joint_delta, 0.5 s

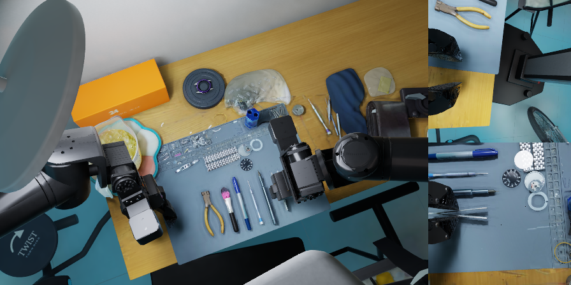R joints -76 -54 103 -121 -146 21 -69, 294 -149 23, 0 0 -100, 9 -100 0, 9. L joints -90 51 -118 -106 5 -24 -69, 263 150 58, -43 -12 -89, -26 97 -1, 32. Camera 194 39 960, 26 -5 -96, -19 -98 0

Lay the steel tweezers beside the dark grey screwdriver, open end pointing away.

R508505506509515501510513 L500500500500500500500501
